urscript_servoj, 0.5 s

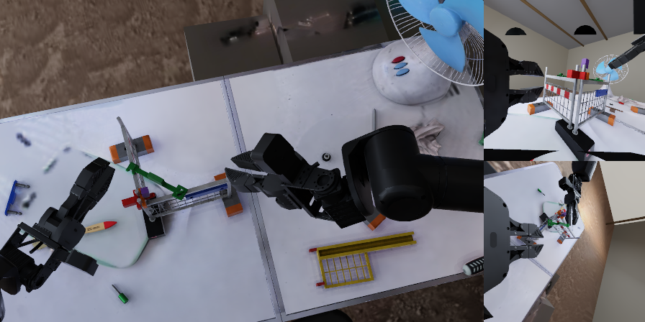R joints -49 -62 61 -133 -91 40 -35, 438 -69 222, 56 46 -69, 64 -77 0, 18. L joints -33 43 -43 -53 -50 -45 25, 559 178 129, 67 -74 -5, -12 -4 -99, 28. Camera 150 21 1112, 32 -11 -94, -33 -94 0
servoj([-0.8465, -1.0757, 1.0602, -2.3188, -1.5887, 0.7060, -0.6151]) # right
rq_move(213) # right
servoj([-0.5802, 0.7437, -0.7584, -0.9312, -0.8812, -0.7868, 0.4414]) # left
rq_move(188) # left

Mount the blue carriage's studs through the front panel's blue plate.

servoj([-0.6523, -1.3569, 0.9727, -2.3888, -1.4710, 0.5458, -0.4182]) # right
rq_move(212) # right
servoj([-0.4478, 0.7956, -0.6678, -1.0627, -0.6190, -0.6800, 0.2238]) # left
rq_move(187) # left
